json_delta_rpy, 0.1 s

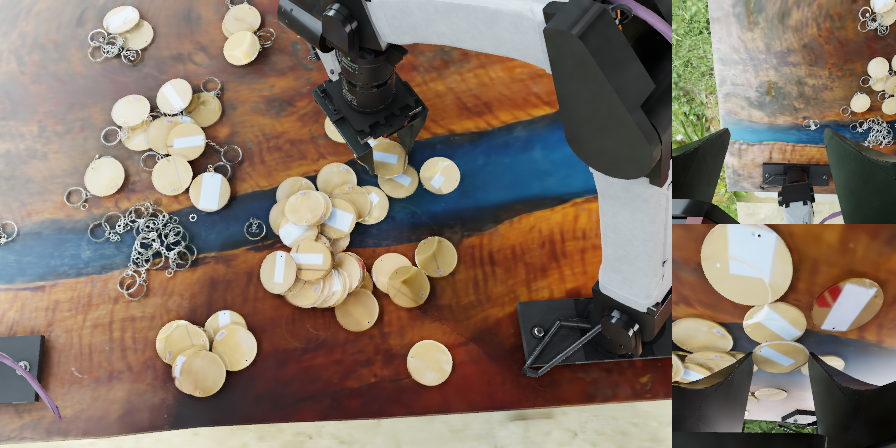R 233 -137 24, -2 -7 -100, 46 -89 5, 49. L 278 426 313, 51 2 -86, 1 -100 -1, 87. Camera -104 -51 715, 34 -3 -94, -7 -100 0

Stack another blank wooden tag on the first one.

{"right": {"position": {"x": 0.0, "y": -0.3, "z": -0.3}, "rotation": {"roll": -0.1, "pitch": 0.0, "yaw": 0.0}, "grip": 0.40}}
